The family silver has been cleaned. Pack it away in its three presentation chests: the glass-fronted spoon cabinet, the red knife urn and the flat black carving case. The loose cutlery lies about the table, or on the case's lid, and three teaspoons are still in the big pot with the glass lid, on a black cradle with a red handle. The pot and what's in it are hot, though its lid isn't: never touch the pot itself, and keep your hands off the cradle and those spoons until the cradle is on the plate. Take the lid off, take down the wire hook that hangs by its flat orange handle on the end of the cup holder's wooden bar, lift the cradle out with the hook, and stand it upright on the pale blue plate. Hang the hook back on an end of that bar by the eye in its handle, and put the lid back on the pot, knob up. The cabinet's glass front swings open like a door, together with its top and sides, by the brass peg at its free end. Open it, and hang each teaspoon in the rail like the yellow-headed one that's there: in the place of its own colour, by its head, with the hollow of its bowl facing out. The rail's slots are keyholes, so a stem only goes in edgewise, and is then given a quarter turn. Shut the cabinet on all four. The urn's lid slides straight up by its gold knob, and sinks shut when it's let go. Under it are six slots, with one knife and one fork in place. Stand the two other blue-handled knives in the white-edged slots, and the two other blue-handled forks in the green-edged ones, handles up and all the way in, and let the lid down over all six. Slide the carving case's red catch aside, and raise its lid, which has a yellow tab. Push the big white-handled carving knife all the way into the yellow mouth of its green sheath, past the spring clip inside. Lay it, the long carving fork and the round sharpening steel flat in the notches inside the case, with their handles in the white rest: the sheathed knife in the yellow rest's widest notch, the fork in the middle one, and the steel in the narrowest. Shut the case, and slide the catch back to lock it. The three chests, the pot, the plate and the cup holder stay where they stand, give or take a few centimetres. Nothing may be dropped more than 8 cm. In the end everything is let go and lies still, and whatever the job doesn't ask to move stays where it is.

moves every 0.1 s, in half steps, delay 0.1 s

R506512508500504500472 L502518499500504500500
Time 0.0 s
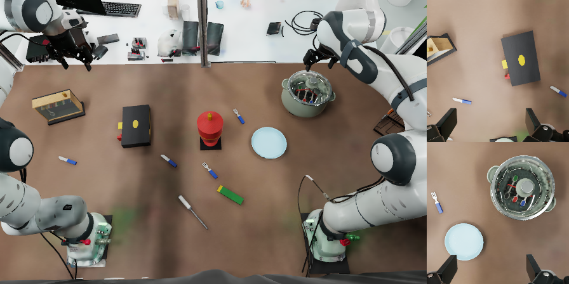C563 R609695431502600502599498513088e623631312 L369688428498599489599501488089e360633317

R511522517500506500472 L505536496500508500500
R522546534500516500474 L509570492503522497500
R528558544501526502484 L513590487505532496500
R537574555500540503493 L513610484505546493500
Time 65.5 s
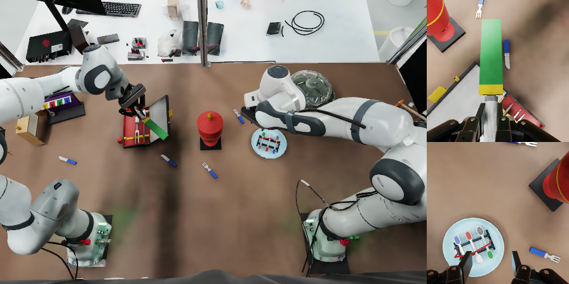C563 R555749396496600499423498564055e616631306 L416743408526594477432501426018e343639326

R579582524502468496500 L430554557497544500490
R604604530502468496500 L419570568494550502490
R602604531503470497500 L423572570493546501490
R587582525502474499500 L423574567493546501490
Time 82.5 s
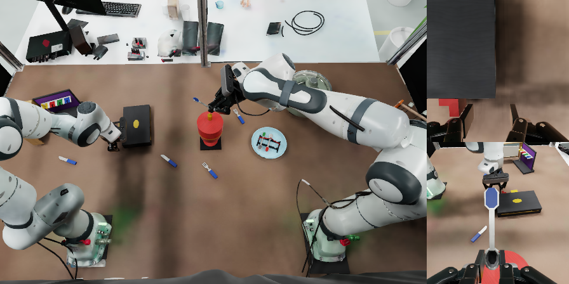C563 R497710396429570500500500600022e612631305 L377790393501600501512501401051e353635322

L500436503
L500440510
L503456503
L500484500
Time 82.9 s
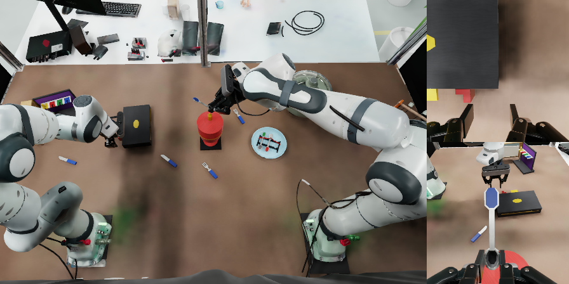C563 R497710396429570500500500600022e612631305 L377779394499600501512501401051e364632312

L497496500
L497502497
hold
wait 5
L513490500500498500475
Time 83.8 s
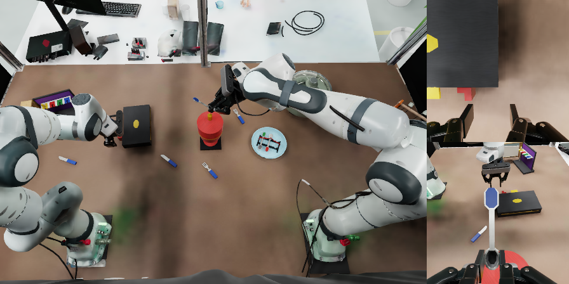C563 R497710396429570500500500600022e612631305 L377778394500600500512500401051e368631309

L524478501500496497475
L550454501499490496479
L564440500499484493488
L587424499497476487500
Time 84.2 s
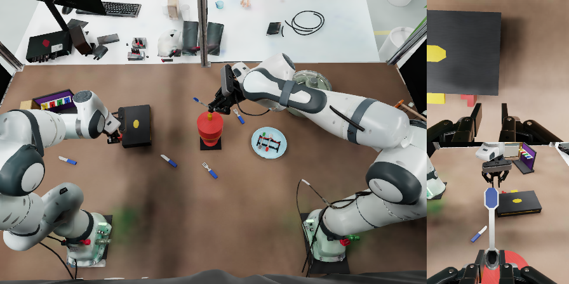C563 R497710396429570500500500600022e612631305 L386770395503600501520500402026e374631302

L594418499496468483500
L597414502495464478500
L595416500494460477500
L593418497490458475500
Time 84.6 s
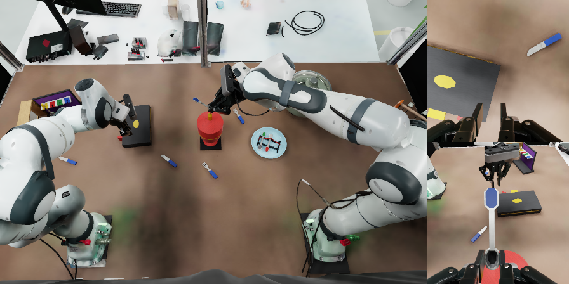C563 R497710396429570500500500600022e612631305 L407753395518598501545493411026e381632290

L591418498487458474500
L591420501486456476500
L590422500484456474500
L591422498481456474500
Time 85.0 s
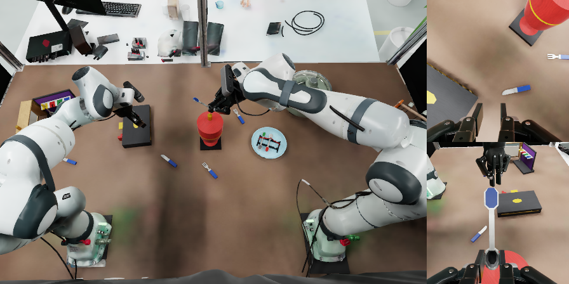C563 R497710396429570500500500600022e612631305 L427735396537593501569473432026e383633284

L590420500479458474500
L591420501477460475500
L591420501476460476500
L592420500476464476500
